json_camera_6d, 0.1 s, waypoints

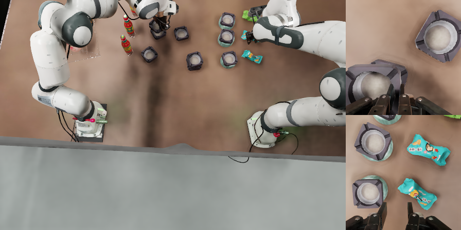R 449 -417 1119, 0 18 98, 98 -19 3, 36. L -69 -542 1238, 1 14 99, 72 69 -10, 12. Camera 1210, 0 -18 -98
{"right": {"position": [0.449, -0.417, 1.119], "rotation": [-0.190, -0.966, 0.174, 0.982, -0.187, 0.032], "gripper": 0.036}, "left": {"position": [-0.069, -0.542, 1.238], "rotation": [0.696, -0.712, 0.093, 0.718, 0.689, -0.099], "gripper": 0.012}}

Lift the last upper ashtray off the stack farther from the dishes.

{"right": {"position": [0.450, -0.417, 1.120], "rotation": [-0.189, -0.966, 0.178, 0.982, -0.187, 0.024], "gripper": 0.035}, "left": {"position": [-0.075, -0.531, 1.232], "rotation": [0.709, -0.694, 0.125, 0.705, 0.697, -0.131], "gripper": 0.000}}
